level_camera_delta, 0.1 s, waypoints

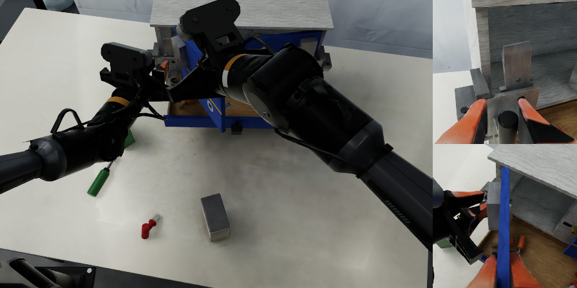R -16 400 352, -38 65 66, 87 1 49, 8. L -116 501 449, 30 30 91, 95 0 -31, 24. Camera 704, 1 88 47, 100 -1 0

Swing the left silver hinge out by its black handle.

R500499500499500500492 L484503498499514502499
